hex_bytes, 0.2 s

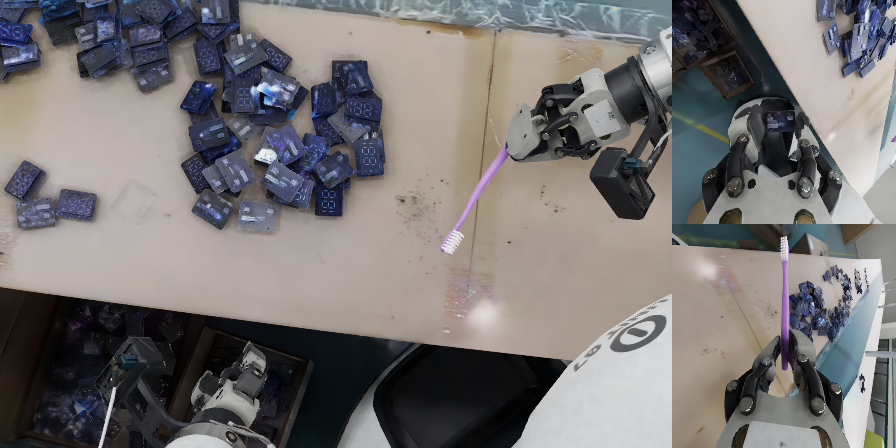R 189 885 246, -80 50 -32, -60 -65 48, 10. L -102 942 17, 8 85 52, 59 -46 66, 42. Camera 1009, 0 98 18, 100 0 0

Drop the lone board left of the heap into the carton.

7EB6FD81C86B7519F6FFF80963395E9D18B0795FFF
